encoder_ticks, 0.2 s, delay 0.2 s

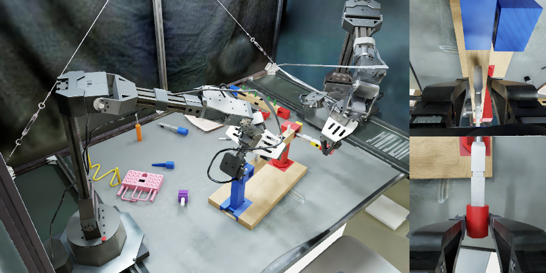R joints 36 12 0 -12 87 120, -197 -139 153, 26 -2 -97, 16 -99 7, 23. L joints -22 3 16 22 47 135, -115 23 162, 10 -49 -87, 98 19 0, 20. Camera -573 586 755, 63 -49 -60, -62 -79 0
2462,2187,2049,1914,3038,3408,23,1801,2087,2232,2296,2578,3582,20

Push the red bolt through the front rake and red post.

2452,2168,2068,1912,3032,3399,0,1801,2087,2232,2296,2578,3582,0
